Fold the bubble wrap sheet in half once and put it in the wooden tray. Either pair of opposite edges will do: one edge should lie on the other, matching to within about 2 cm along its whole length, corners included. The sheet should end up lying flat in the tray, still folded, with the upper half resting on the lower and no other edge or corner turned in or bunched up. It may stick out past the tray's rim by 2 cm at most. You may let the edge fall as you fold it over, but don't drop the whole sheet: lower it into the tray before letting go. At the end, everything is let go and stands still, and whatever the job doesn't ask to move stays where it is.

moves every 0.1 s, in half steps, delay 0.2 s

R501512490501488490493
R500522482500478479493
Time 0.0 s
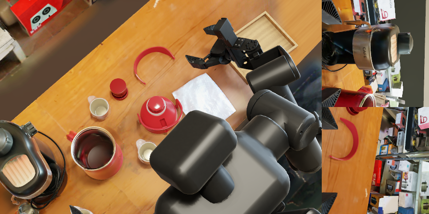C573 R518792394431558543554500584108e599778300 L415788264458525587590501544108e512743166

R502532477500472473488
R502532477500472473490
R504532477500472473487
R503532476500472473491
R504534477500472473488
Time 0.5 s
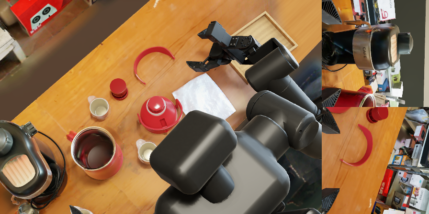C573 R518798390435570531536492593096e609772311 L415788264458525587590501544108e512743166

R504534477500472473491
R503532479500472473487
R503532479500472473491
R503532481500472473487
R502532483500472473491
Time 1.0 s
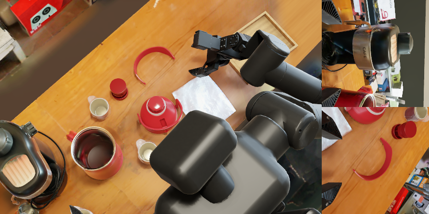C573 R519805384447583516509487599079e616761328 L415788264458525587590501544108e512743166

R503532484501470474487
R502532483501470474491
R503534484500472473488
R502534486500472473491
R502532489501472474487
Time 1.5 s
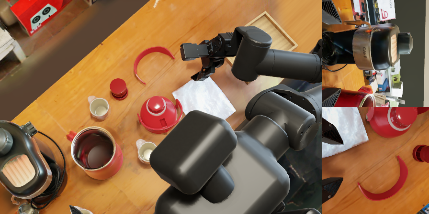C573 R520813380465593506482487597063e615749346 L415788264458525587590501544108e512743166

R501532490501472474491
R500528494502474477487
R500522497502478480491
R500518497502482483494
R499510499501490490500
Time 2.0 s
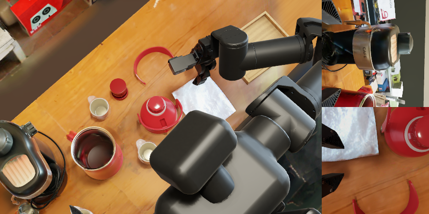C573 R521821377485599500458494590046e606741360 L415788264458525587590501544108e512743166

R497508497500492494492
R497510497501490493493
R498514496500490492494
R498514493500490492500
R498512496500490492500
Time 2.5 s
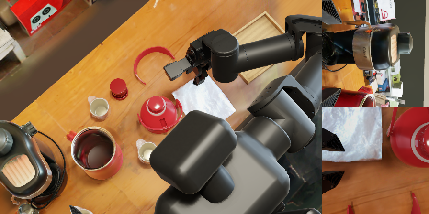C573 R521824376495600500449497586037e601741364 L415788264458525587590501544108e512743166

R498510496498492493500
R499506499
hold
hold
hold
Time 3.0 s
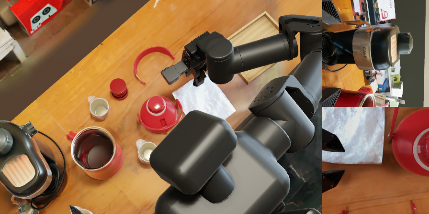C573 R521827376500600499444501583036e598742365 L415788264458525587590501544108e512743166

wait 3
R497504497
R496508496
R494510495
R496510496
R497510494501502499500
R497512494
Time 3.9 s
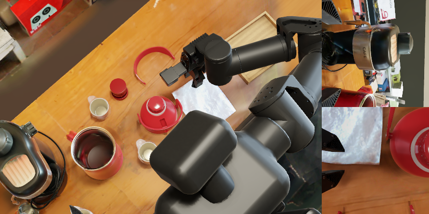C573 R520828375500600499443501582036e597744365 L415788264458525587590501544108e512743166

R497512494
R499512499
R499512499
R500514497
R501516499
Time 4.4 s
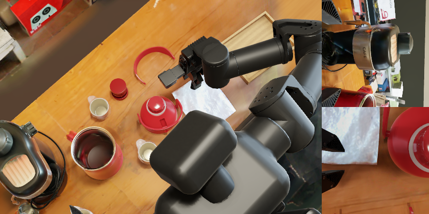C573 R519831374501600500444500583036e596746365 L415788264458525587590501544108e512743166

R501516499
R500500500
R500500500
R500500500
hold
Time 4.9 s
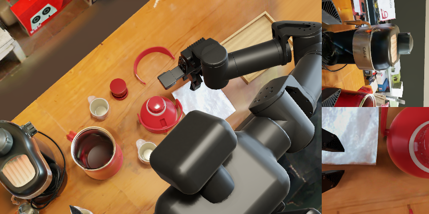C573 R519832374500600500444500583036e595747364 L415788264458525587590501544108e512743166

R501504499500500500464
R501508499500500500464
R501508499500500500473
R505510494499500499491
R505508494499500499492
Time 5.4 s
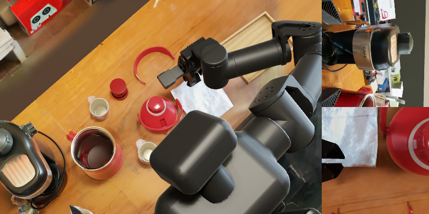C573 R518832375500600501444499583009e595747364 L415788264458525587590501544108e512743166

R507508493499500499492
R507508493499500499492
R505506494
R505506494
R505506494
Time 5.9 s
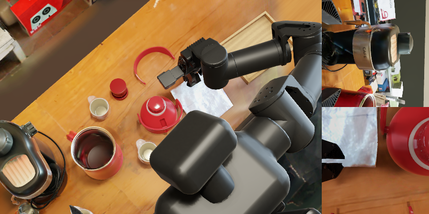C573 R518832375499600501444499583008e595747364 L415788264458525587590501544108e512743166

R511470488
R515434484
R514408491500498500492
R510400498
R513392506501498501492
R515388511
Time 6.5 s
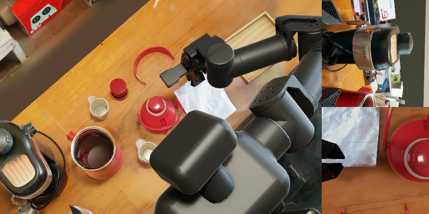C573 R521820371501600499444502583008e598740366 L415788264458525587590501544108e512743166

R522386523504498501492
R526388528
R535392542503498503492
R541398550
R556410569507500501492
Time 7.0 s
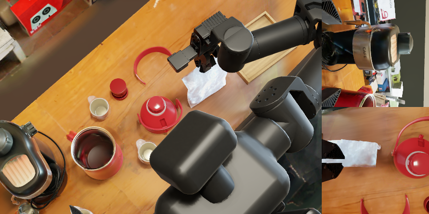C573 R527794374501600498442503581008e605723366 L415788264458525587590501544108e512743166

R566426576506500500492
R566448576
R562470566
R560482556501500499492
R537490536
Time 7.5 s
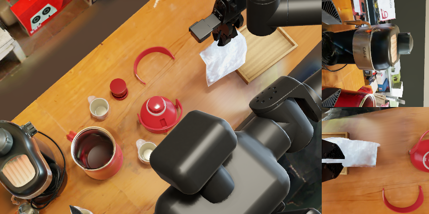C573 R540777388500600499440501580008e616693356 L415788264458525587590501544108e512743166

R537496536
R543500544
R557498559
R537500536
R536506535
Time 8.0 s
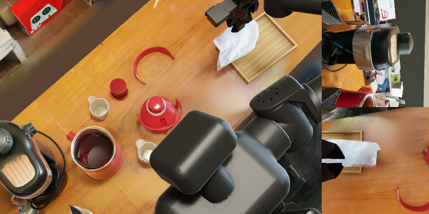C573 R551775399500600499439501579008e619687350 L415788264458525587590501544108e512743166

R542512543
R555514552501500499492
R555524547
R555532547
R547532540
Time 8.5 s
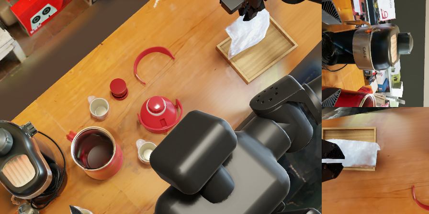C573 R561778410500600500438500579008e619686349 L415788264458525587590501544108e512743166

R541546526
R539558516
R534554507
R531554493
R530560481
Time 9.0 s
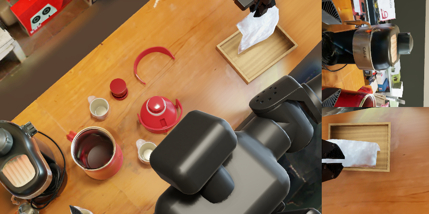C573 R571788418501600501439500579008e619689351 L415788264458525587590501544108e512743166

R529552477
R527552476
R523558475
R521552473
R508556488
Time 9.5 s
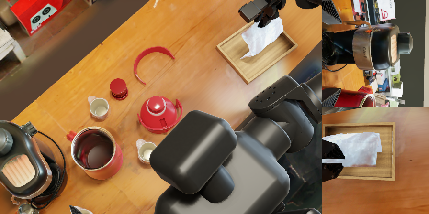C573 R577801415500600501439499579008e619690352 L415788264458525587590501544108e512743166

R497566500
R497556500
R495544506
R492538515
R488536513
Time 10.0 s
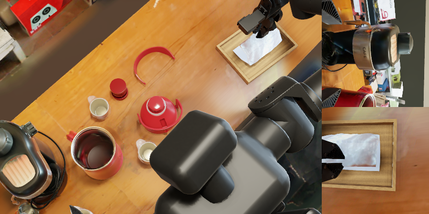C573 R578814413501600500439501579008e618696355 L415788264458525587590501544108e512743166

R491526510
R492520509
R493518510
R493516510
R495512506
